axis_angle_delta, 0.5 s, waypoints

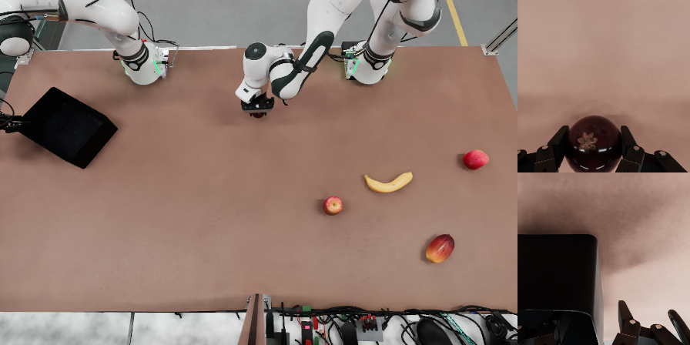R 290 -981 82, -54 35 -76, -51 -86 -4, 55. L 221 11 34, 1 2 -100, 5 -100 -2, 59. Camera 854 23 1043, -33 -1 -94, 0 100 -1

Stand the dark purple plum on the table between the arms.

right gripper: 5.6
left position: 0.0 -1.1 -0.8; rotation: -0.90 0.43 0.01 1.0; gripper: 1.9
